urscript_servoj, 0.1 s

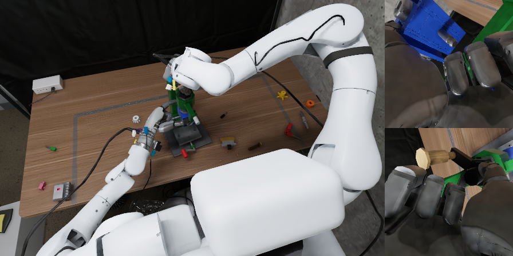R joints 67 -27 -109 -131 -11 -55 66, 485 -14 351, 13 -56 -82, -97 -23 0, 22, tips -61 -147 231, -58 -179 232, -30 -144 134, -9 -147 131, 10 -154 122. L joints 50 55 41 -112 -8 -12 15, 481 4 206, 5 -94 -33, 100 6 -1, 74, tips -70 127 225, -73 220 225, -30 153 127, -9 155 124, 10 161 115. Camera -82 119 993, 52 -14 -84, -27 -96 0
servoj([1.1712, -0.4754, -1.8986, -2.2908, -0.1992, -0.9611, 1.1500]) # right
rq_move(195) # right
set_thumb([-0.061, -0.147, 0.231]) # right
set_index([-0.058, -0.179, 0.232]) # right
set_middle([-0.030, -0.144, 0.134]) # right
set_ring([-0.009, -0.147, 0.131]) # right
set_little([0.010, -0.154, 0.122]) # right
servoj([0.8665, 0.9515, 0.7211, -1.9630, -0.1464, -0.2112, 0.2605]) # left
rq_move(57) # left
set_thumb([-0.070, 0.127, 0.225]) # left
set_index([-0.073, 0.220, 0.225]) # left
set_middle([-0.030, 0.153, 0.127]) # left
set_ring([-0.009, 0.155, 0.124]) # left
set_little([0.010, 0.161, 0.115]) # left

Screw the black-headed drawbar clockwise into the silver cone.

servoj([1.1691, -0.4766, -1.8977, -2.2962, -0.1999, -0.9553, 1.1431]) # right
rq_move(145) # right
set_thumb([-0.065, -0.139, 0.233]) # right
set_index([-0.061, -0.186, 0.234]) # right
servoj([0.8663, 0.9574, 0.7182, -1.9747, -0.1518, -0.2022, 0.2603]) # left
rq_move(167) # left
